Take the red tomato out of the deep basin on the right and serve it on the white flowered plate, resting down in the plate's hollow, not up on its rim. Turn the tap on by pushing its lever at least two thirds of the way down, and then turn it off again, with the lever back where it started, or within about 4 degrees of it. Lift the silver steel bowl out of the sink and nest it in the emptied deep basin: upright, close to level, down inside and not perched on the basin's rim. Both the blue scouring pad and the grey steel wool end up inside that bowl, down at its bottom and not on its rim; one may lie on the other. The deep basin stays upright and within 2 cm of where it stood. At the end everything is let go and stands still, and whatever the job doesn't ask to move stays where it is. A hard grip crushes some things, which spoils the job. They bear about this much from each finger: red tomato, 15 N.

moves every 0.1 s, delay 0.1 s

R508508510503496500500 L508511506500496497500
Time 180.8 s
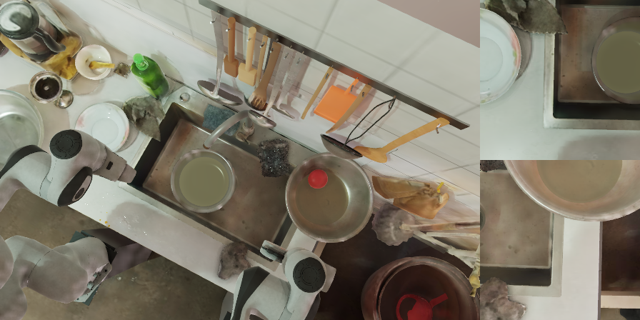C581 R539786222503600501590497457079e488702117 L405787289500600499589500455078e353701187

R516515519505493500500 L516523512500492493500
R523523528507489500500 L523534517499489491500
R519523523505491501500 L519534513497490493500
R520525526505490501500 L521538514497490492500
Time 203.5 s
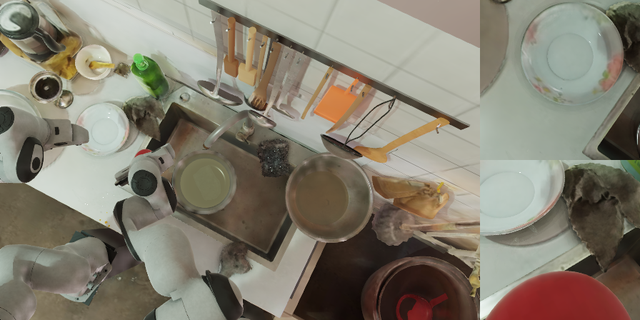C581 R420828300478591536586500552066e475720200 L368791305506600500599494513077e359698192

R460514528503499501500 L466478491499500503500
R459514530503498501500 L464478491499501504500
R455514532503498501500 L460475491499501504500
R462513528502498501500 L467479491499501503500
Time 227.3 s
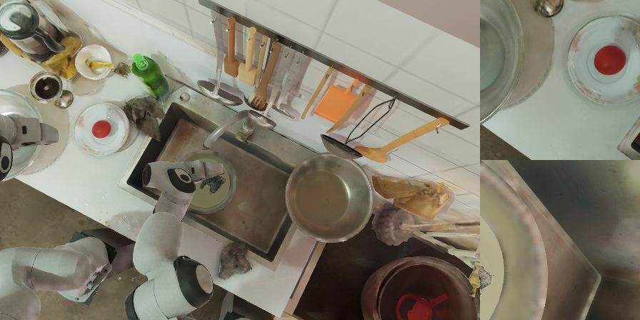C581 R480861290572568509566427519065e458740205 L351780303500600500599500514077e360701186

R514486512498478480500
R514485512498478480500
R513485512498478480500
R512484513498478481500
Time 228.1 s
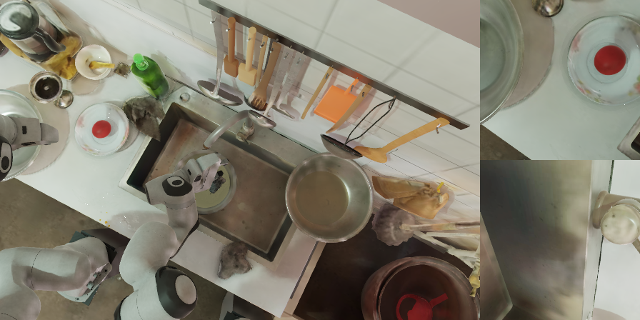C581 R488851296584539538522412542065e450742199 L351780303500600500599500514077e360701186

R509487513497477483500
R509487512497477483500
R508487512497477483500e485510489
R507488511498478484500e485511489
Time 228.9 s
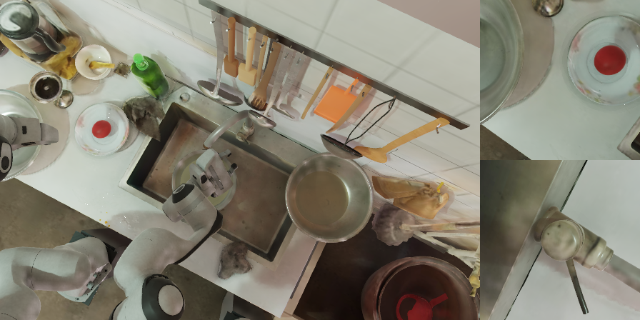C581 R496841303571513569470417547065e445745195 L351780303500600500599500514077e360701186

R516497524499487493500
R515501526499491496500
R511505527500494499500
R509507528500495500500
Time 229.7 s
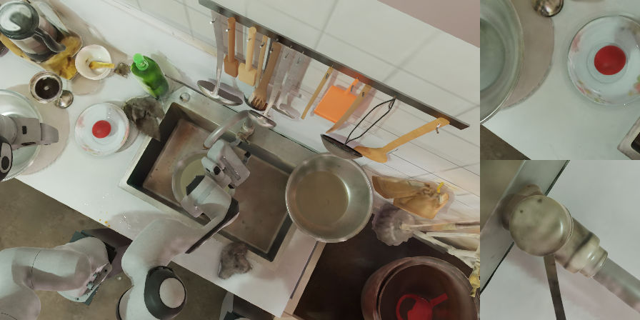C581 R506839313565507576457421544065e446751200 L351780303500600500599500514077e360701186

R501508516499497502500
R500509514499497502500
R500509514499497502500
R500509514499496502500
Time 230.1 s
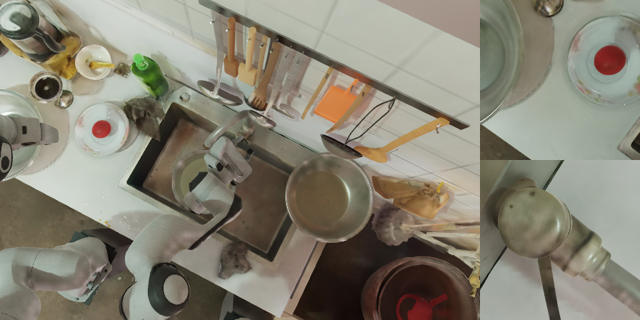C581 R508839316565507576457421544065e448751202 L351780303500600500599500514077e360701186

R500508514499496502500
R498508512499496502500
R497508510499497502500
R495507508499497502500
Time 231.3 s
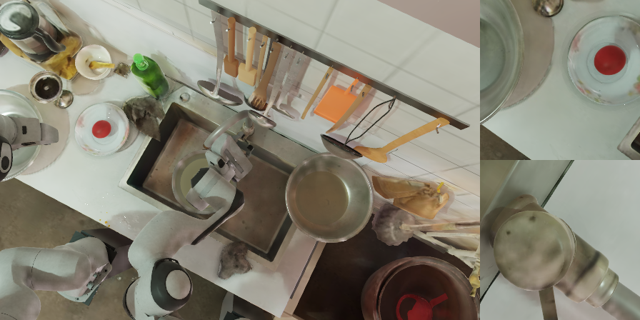C581 R508841319562509578458421543065e449755204 L351780303500600500599500514077e360701186

R500497500
R500498499
hold
hold
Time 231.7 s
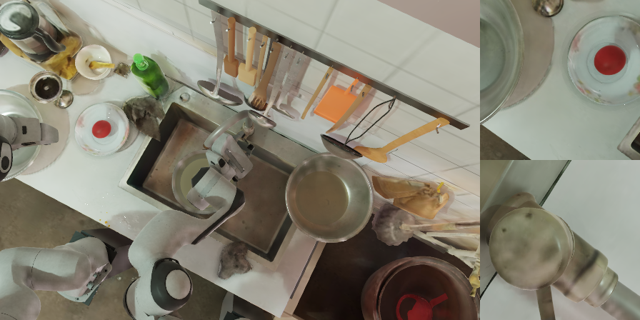C581 R508841320562509578457420543065e449755204 L351780303500600500599500514077e360701186

R499499498
R499499498
R499499498
hold
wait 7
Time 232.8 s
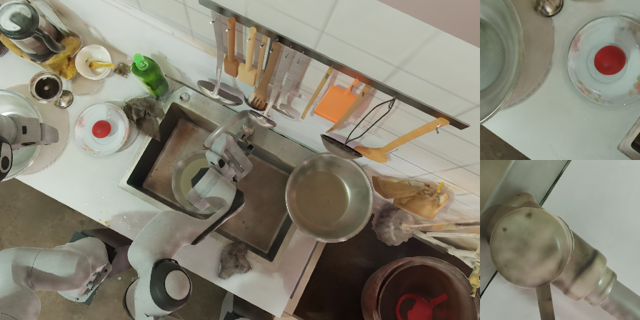C581 R508841319562509578457421543065e448755204 L351780303500600500599500514077e360701186

hold
hold
R501503499499500499468
R501506497498500497468
R504509496501500501484
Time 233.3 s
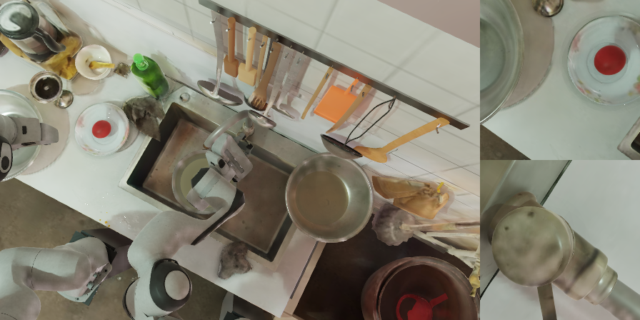C581 R508841319562509578457421543039e448755204 L351780303500600500599500514077e360701186

R506511495504501505505
R509515495508501510500
R510518496511501513500
R509521497512501514500
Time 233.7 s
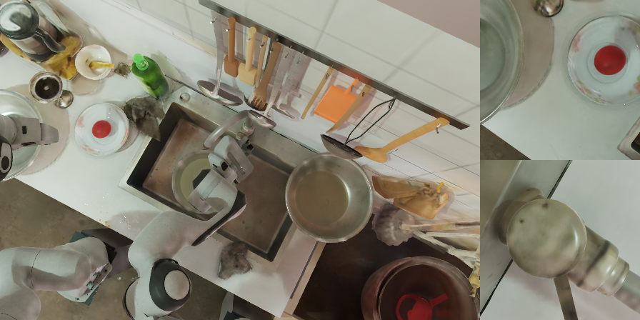C581 R510843317563509578463416540034e448755204 L351780303500600500599500514077e360701186

R509522498512502514500
R507520499509502510500
R505519501508501508500
R503517502508501507500
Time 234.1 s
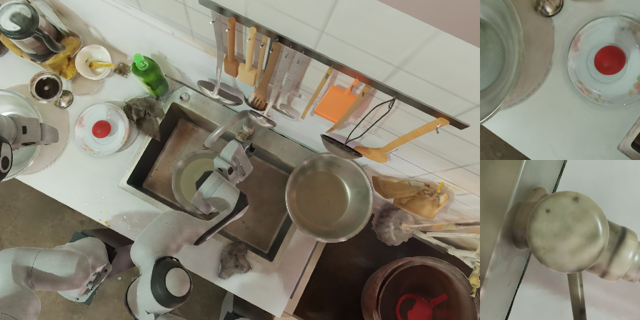C581 R513847315563510577476408532034e449757205 L351780303500600500599500514077e360701186

R502516504509501507500
R501515505508500506500
R501516505507500506500
R500516506507500506500e510508511
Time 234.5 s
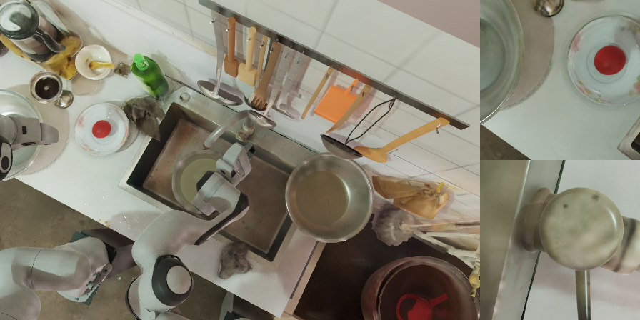C581 R513849315563510577483405526034e449758206 L351780303500600500599500514077e360701186

R500514506506500504500
R500512506504500502500
R499509507503500501500
R499507507
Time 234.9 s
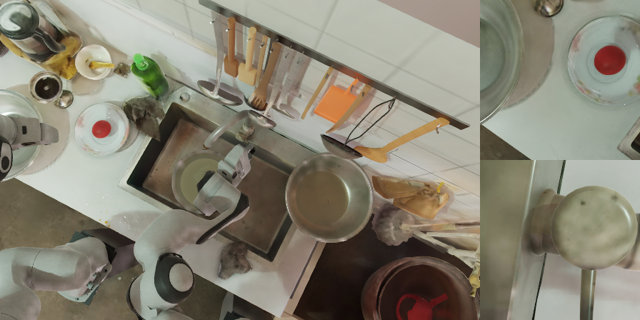C581 R514851315563510577488403523034e450759207 L351780303500600500599500514077e360701186

R499506507
R499506507
R500505506
R500504504
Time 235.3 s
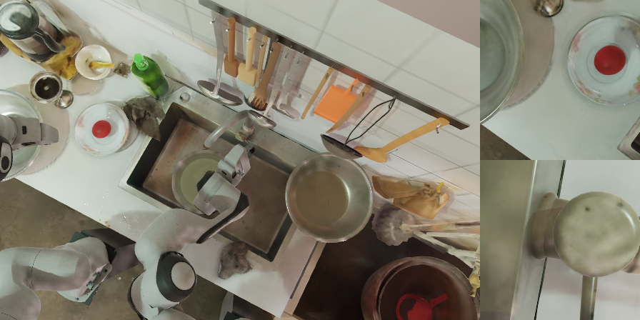C581 R513852315563509577489403521034e451759207 L351780303500600500599500514077e360701186

R500503503
hold
hold
hold
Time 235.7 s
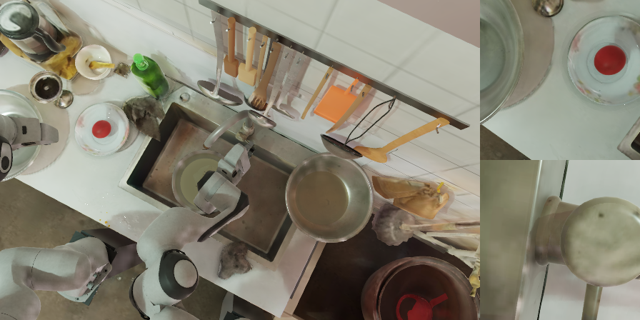C581 R513853316563509578489403520034e451760208 L351780303500600500599500514077e360701186

hold
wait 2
R498484502497500496500
R495469505495499493500
R494464505491499489500
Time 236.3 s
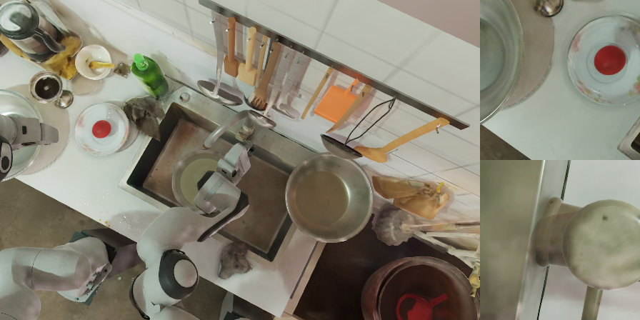C581 R513853317562508578486403521034e451760208 L351780303500600500599500514077e360701186

R492463503488499487500
R491469501486500486500
R490474499485500486500
R490477498486500488500
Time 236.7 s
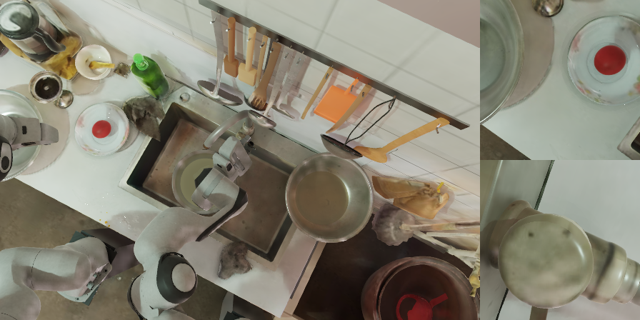C581 R511845320561506579471409529034e451757207 L351780303500600500599500514077e360701186

R490480497488501490500e499479491
R491483496490502493500
R492485496491502494500
R492486496492502496500
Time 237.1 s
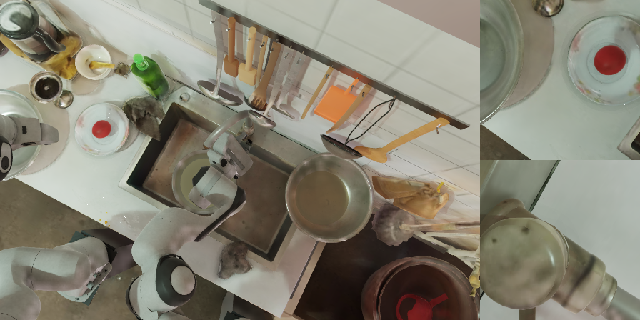C581 R509842322561506579459417538034e451755206 L351780303500600500599500514077e360701186

R492488496493502497500
R494489495495502499500
R495491495496503501500
R496491494497503502500
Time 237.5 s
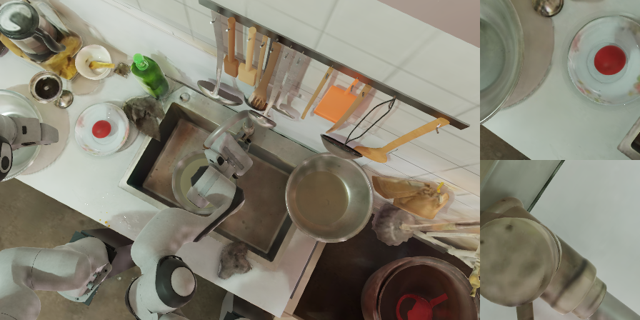C581 R507840322561506579454421541034e451754206 L351780303500600500599500514077e360701186

R497492494498503503500
R497492495498502503500
R497492495498502503500
R497492495498502503500
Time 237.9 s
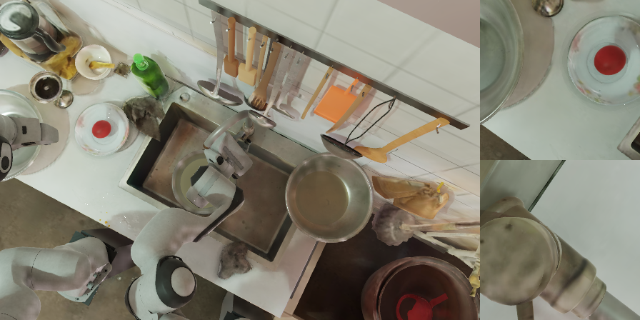C581 R507840322562507578454422542034e451754206 L351780303500600500599500514077e360701186

R497492495
R497493496
R497494498
R497496500
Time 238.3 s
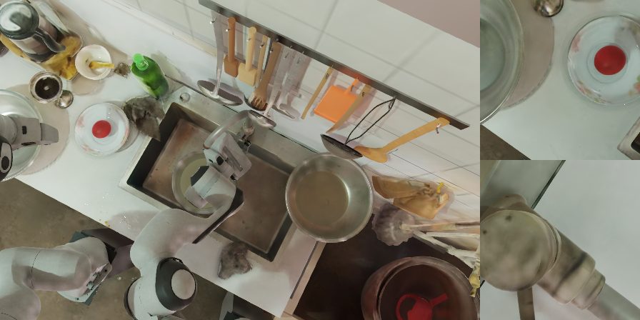C581 R507839320563510577457422545034e451751205 L351780303500600500599500514077e360701186

R497497502
R498497503
R498497503
R500501499503499500532
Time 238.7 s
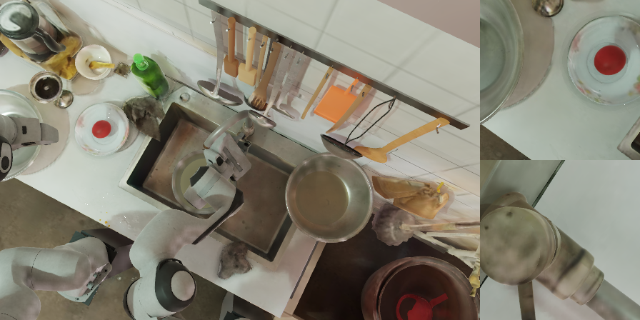C581 R507839320563510577458422545034e451751204 L351780303500600500599500514077e360701186

R502505496504500502532
R495506483504500502519
R491508471503501502500
R494508472
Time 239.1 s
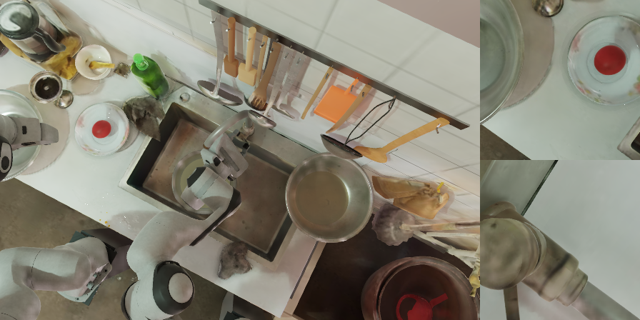C581 R504838319562510578458420544067e449749203 L351780303500600500599500514077e360701186

R491506468502507506500
R491504467502512512500
R488504466501516516510
R485505466500518518510
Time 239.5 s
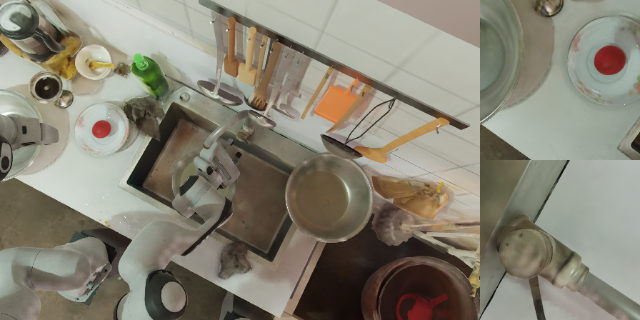C581 R497838311565514575467417544067e447745197 L351780303500600500599500514077e360701186

R480510472499519520507
R477513477498519520500e521475503
R475516482498519519500e521482508
R476519486498520519500
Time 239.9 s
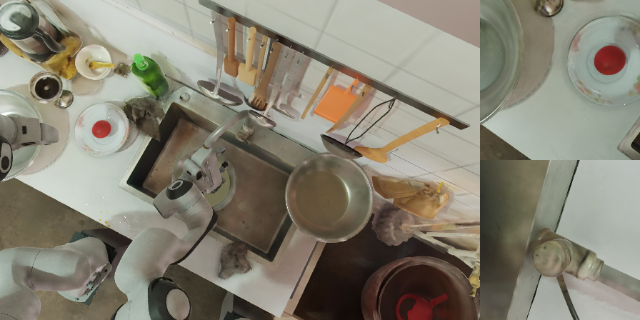C581 R487839303572529563493413548075e449737194 L351780303500600500599500514077e360701186

R477520490498520519500
R477521494499520519500
R476521495499520518500
R476522495499520518500
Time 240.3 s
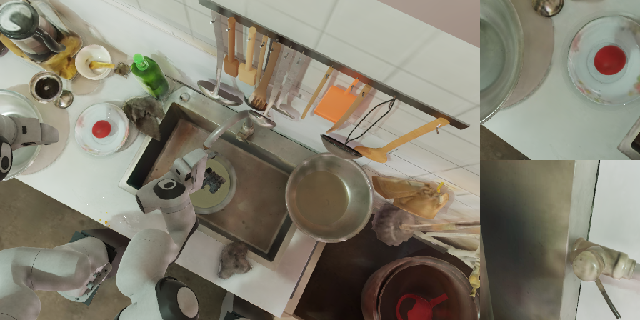C581 R476843299574546549521415549075e453733195 L351780303500600500599500514077e360701186

R475524495498520518500
R475525495498521518500
R477528494498521518500
R478531494498521518500
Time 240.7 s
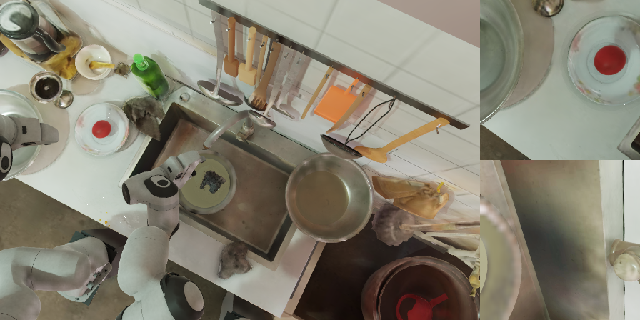C581 R464847296570562536546423544075e455732197 L351780303500600500599500514077e360701186

R481536493498521518500
R484540492498521518500
R486544492498522518500
R486549493498522518500
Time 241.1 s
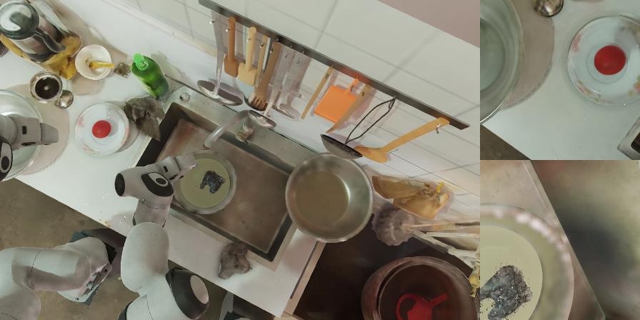C581 R455852292560577522568436536075e457733200 L351780303500600500599500514077e360701186

R486553494499522519500
R485556495499522520500
R487555495500522519500
R489552496500520516500
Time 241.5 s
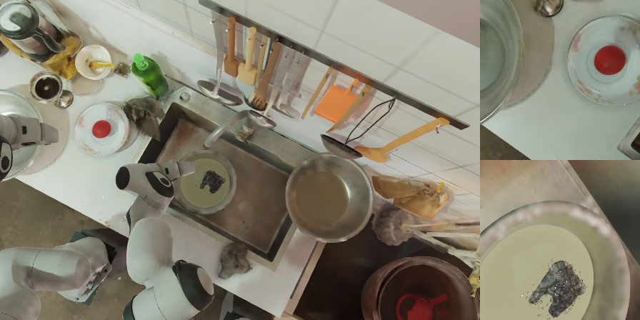C581 R447860289546588511584452525075e460736203 L351780303500600500599500514077e360701186

R492547497500518514500
R497538500500514509500
R499535500499512508500
R500533500499512507500
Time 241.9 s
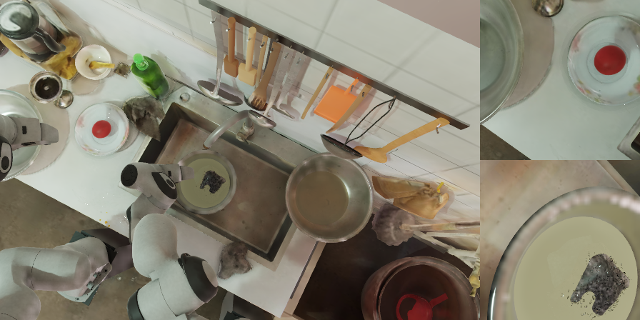C581 R443867287535593506592464514075e462738206 L351780303500600500599500514077e360701186

R500533500499511507500
R500533500499511506500
R501533500499511506500
R501533500499511506500
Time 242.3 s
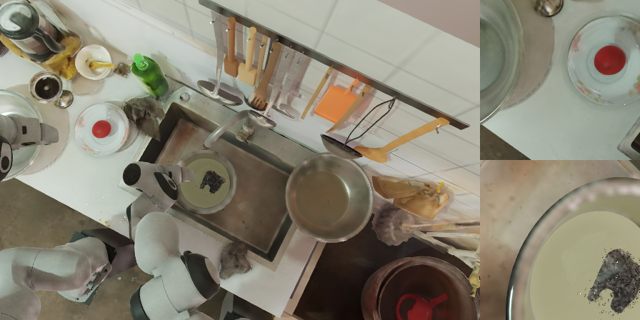C581 R440870286530595503595470510075e463740208 L351780303500600500599500514077e360701186

R502533500499510506500
R503531500499510505500
R505528501499508503500
R506526502499508502500
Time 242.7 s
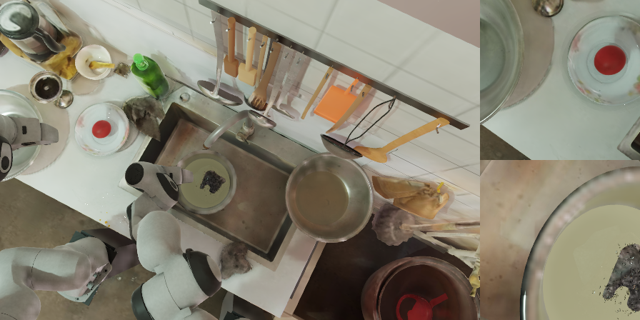C581 R439872286526597502596474506075e463741209 L351780303500600500599500514077e360701186

R506525502500507501500
R507524502499507501500
R507524501499506501500
R507523501499505501500
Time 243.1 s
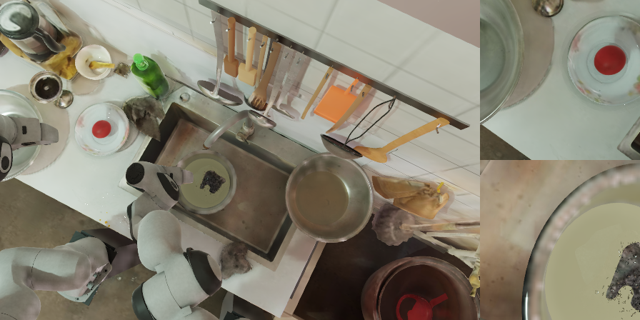C581 R439873286525597501597475504075e464742210 L351780303500600500599500514077e360701186

R505518501500503500500
R502510501
R499503500
R498497500
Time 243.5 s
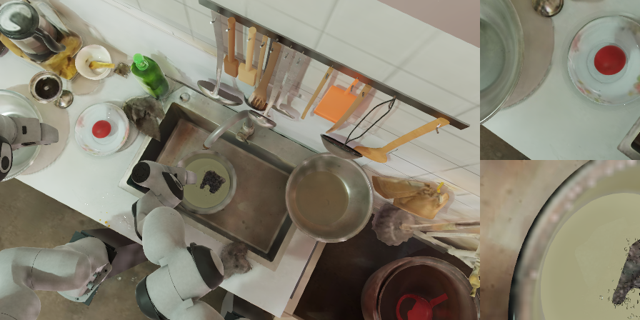C581 R441879286524597500597476500075e464746212 L351780303500600500599500514077e360701186

R499495500
R501495499
R502496498
R502496497
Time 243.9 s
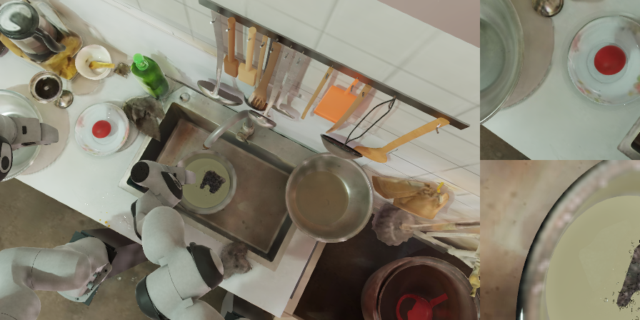C581 R440879287524597500597476500075e464746212 L351780303500600500599500514077e360701186

R502496497
R502496497
R502496497
R503497497
R503498497
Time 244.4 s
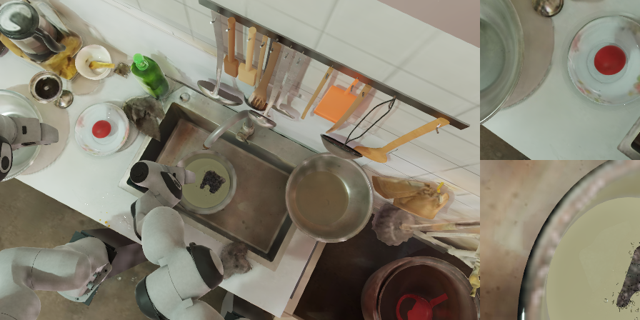C581 R439879287524597501597476501075e464746212 L351780303500600500599500514077e360701186

R503498498
R502499499
hold
hold
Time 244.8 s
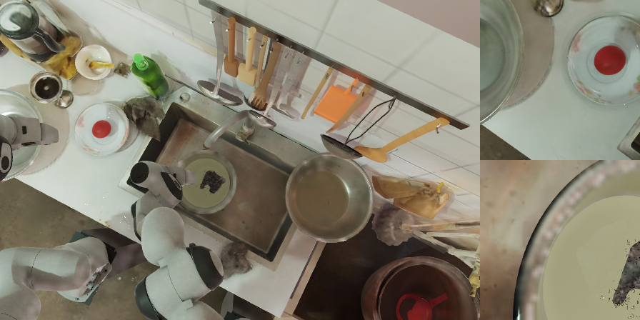C581 R440878286524597501597476500075e464745212 L351780303500600500599500514077e360701186

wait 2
R501512500
R501521500499501499500
R501527500
R500530502
R499529505500500498500
